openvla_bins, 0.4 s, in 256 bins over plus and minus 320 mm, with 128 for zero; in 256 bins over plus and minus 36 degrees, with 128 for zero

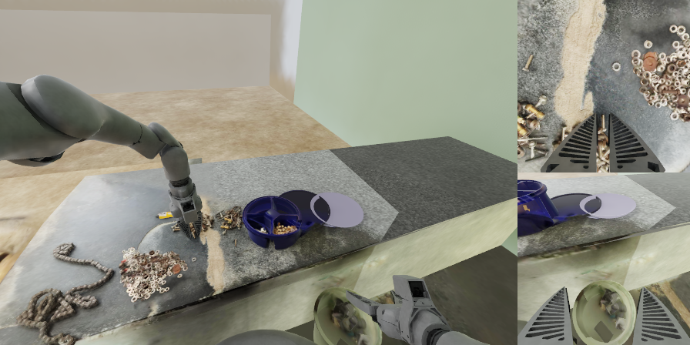R 323 354 603, 0 21 98, 100 0 0, 119. L -243 230 778, 0 84 55, -88 26 -39, 19. Base. Camera 638, 0 -84 -55

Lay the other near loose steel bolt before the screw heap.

128 128 128 128 128 128 253 128 130 129 128 128 128 25 128 128 128
